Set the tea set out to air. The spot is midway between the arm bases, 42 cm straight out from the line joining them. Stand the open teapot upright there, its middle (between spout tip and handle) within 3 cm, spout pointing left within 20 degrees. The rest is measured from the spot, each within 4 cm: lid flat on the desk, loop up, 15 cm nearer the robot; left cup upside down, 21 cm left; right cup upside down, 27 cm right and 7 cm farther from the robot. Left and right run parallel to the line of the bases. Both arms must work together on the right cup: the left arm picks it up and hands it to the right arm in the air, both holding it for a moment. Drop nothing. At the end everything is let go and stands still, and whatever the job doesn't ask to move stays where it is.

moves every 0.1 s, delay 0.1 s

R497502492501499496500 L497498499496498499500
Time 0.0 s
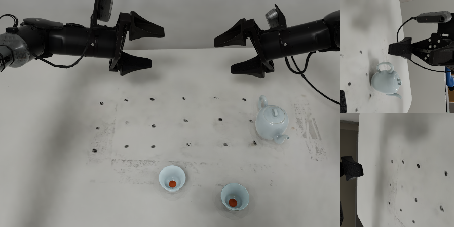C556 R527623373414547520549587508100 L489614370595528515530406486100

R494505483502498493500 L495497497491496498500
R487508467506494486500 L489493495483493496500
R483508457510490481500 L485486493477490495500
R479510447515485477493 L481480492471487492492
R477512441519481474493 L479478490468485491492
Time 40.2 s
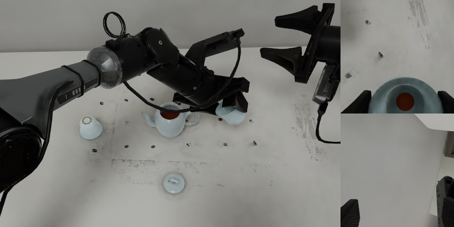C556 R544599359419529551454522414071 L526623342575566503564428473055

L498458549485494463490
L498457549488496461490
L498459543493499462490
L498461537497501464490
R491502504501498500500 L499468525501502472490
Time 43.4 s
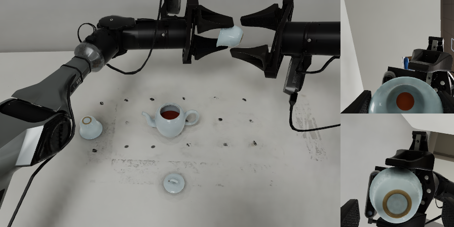C556 R529604366413529539467524409071 L526605369600502503503401489055

R490503509
R496501507
R499499506
R502499505500503500460
R502498505500503500460
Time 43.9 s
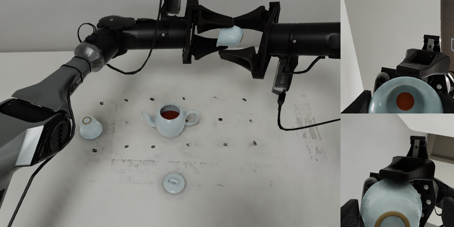C556 R525606368413530539467524409056 L526605369600502503503401489055

R502499504500502500472
R501500500500501500483 L500500502
R501500500500501500483 L500500502
R501500501500501500483 L500500502
R501500500 L500500502
R501501500
R501501500
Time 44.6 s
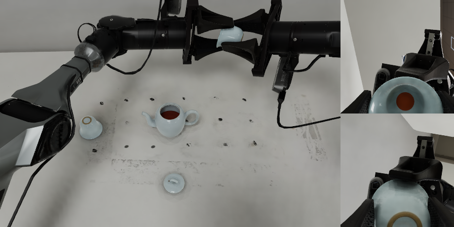C556 R526605368413530540466525409045 L526604369600502502502401489055

R500500500
hold
hold
R501500501 L500500501500500500524
R500500501 L500500501500500500524
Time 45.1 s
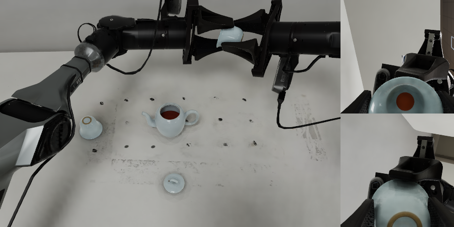C556 R526606369414530541466525409045 L526604369600502502503401488061

R500500500 L500500500500500500516
R499498499 L500502497
R499498499 L500503497
R499498499 L500503497
R499498499 L500503497
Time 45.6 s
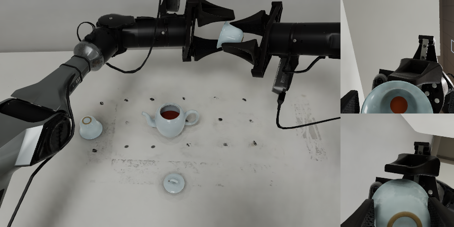C556 R526606369414531541465524409045 L526603370600502504503401488077

R509500497500498499490 L492502498
R518502494500498497490 L484501500
R526513495500494487490 L478499496496500502500
R531523498501491478490 L475497492491499503500
R533531500501488468490 L477496481487497504500
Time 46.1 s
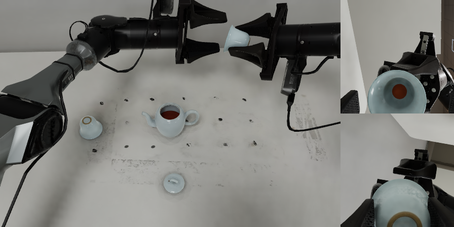C556 R532609367416539536473528408045 L520604369600504504505400493077

R534539502500487463490 L479495474484497505500
R535543502498487460490 L483496472486497505500
R536545502498488458490 L485496476488496504500
R534544502498489457490 L488499484491496503500
R532542502498490457490 L491501491494497503500
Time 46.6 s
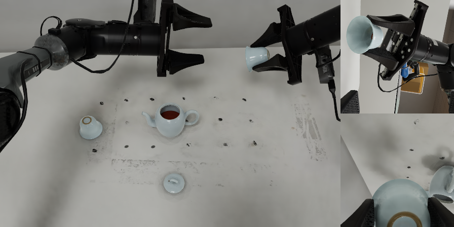C556 R544622368439576523505533406045 L513601359599510506510401510077

R533541503498490457490 L495502497496498502500
R535540504499491457490 L498503500
R537539505499491457490 L499504501
R537537506500490457490 L499504501
R536536507500490458490 L499504501
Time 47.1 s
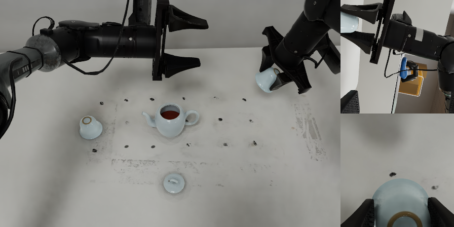C556 R557640367494599513537514408045 L511600357599512507511402514077

R534536507501489459490 L499504501
R525536507501492471490 L500503501
R517537507502495482490 L500502501
R509531505502497491490
R506524505502499496490
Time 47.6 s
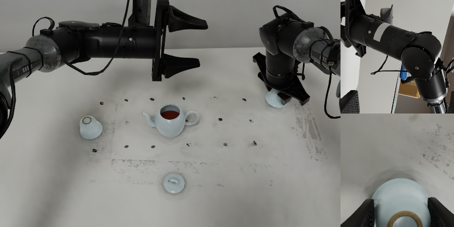C556 R565653367528595512549496413045 L511601357599512508511402515077

R503513504
R502506504
R502503504501499499520
R503503503501498498519
R502502503501498498514
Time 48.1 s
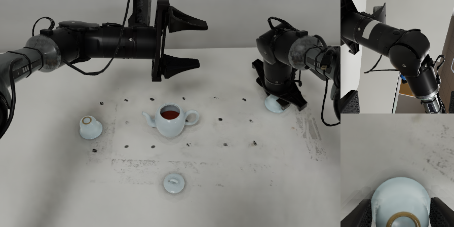C556 R566657368529595513549496413062 L511601357599513507512402515077

R502502503
R501503501
hold
hold
hold
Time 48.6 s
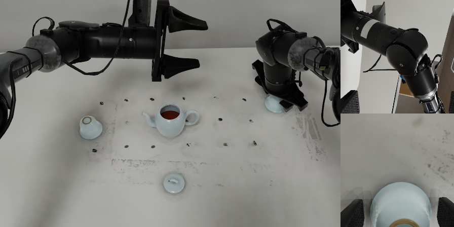C556 R566658368531594513550496413063 L511601357599513507512402515077

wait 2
R499491499
R498483499
R498467494
R498452488
R500445473502499501500
R503448460503498501500
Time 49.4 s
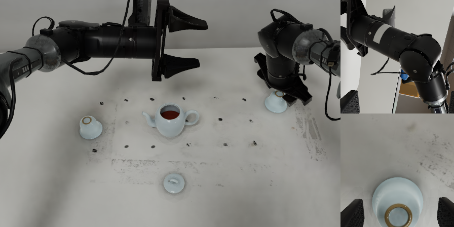C556 R566649367531594515550497413063 L511601357599513507512402515077

R504459459503498502500
R503467467504498502500
R501477480505499502500
R500483488504499501500
R500490495
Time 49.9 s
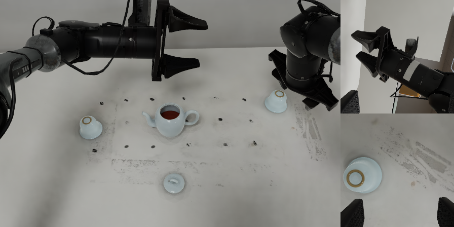C556 R568635352530594518552500414063 L511601357599513507512402515077

R500493498
R500495500
R499495500
R499495500
R500495500
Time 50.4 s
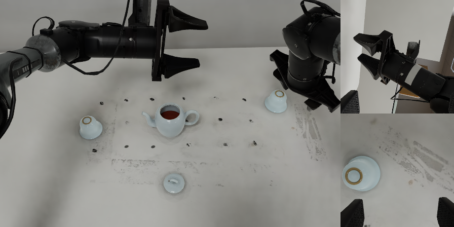C556 R568634351530594519552501415063 L511601357599513507512402515077

R500495501
R500497501
hold
hold
hold
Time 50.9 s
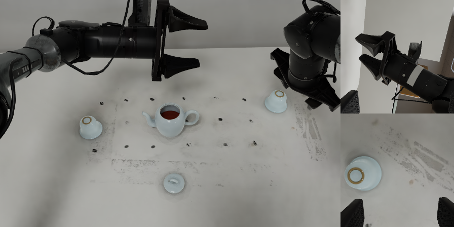C556 R568633351529594520552502415063 L511601357599513507512402515077

hold
hold
hold
hold
hold
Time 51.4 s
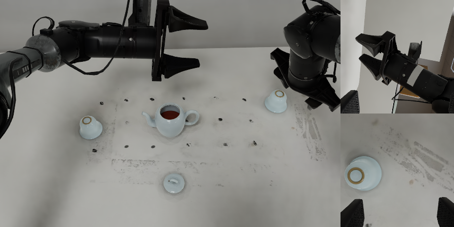C556 R568633351529594520552502415063 L511601357599513507512402515077

hold
hold
hold
hold
hold
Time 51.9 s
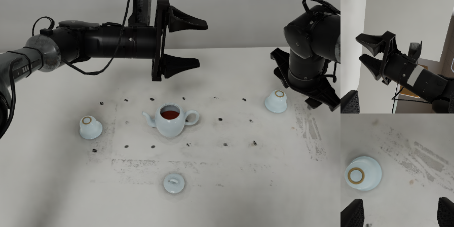C556 R568633352529594520552502415063 L511601357599513507512402515077

done
